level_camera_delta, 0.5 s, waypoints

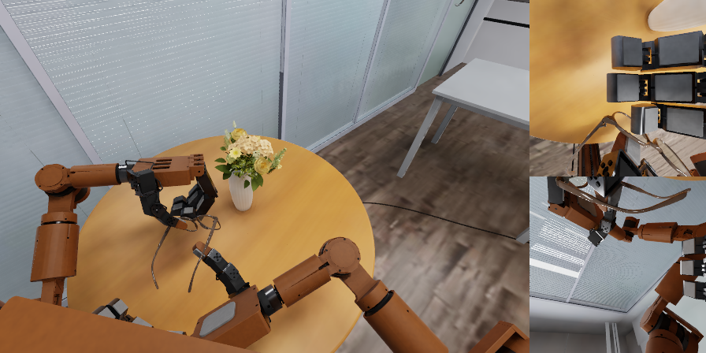R -168 448 216, -41 -47 78, 56 54 63, 114, tips -128 -30 147, -226 -162 111, -203 -195 108, -177 -221 95. L -195 511 348, -8 83 -55, 48 51 71, 0, tips -138 71 116, -111 79 93, -68 86 98, -47 111 88. Base. Head 12 46. Camera 738, -1 71 71, 100 2 0

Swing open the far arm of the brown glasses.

R504502500500501500500t500500500m500500500r501500501 L500500500t500500500i500501501m500500500r501499499 B500500500
